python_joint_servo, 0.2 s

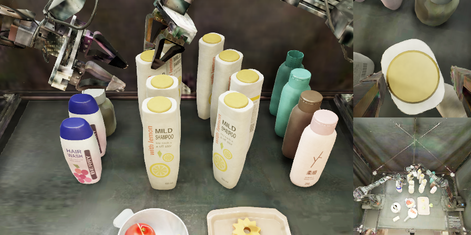R joints -41 37 -46 29 79 -59, 301 51 211, -17 53 -83, 95 31 0, 52. L joints 47 -13 37 -74 39 99, 207 99 233, 6 -88 -47, 100 2 9, 50. Camera -303 -12 577, 75 2 -66, 1 -100 -1
right.servo_j([-0.710, 0.649, -0.797, 0.509, 1.384, -1.021])
right.gripper.move(0.052)
left.servo_j([0.816, -0.235, 0.640, -1.295, 0.672, 1.721])
left.gripper.move(0.050)

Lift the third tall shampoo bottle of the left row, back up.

right.servo_j([-0.696, 0.662, -0.795, 0.507, 1.380, -1.025])
left.servo_j([0.782, -0.297, 0.628, -1.119, 0.615, 1.583])
left.gripper.move(0.052)
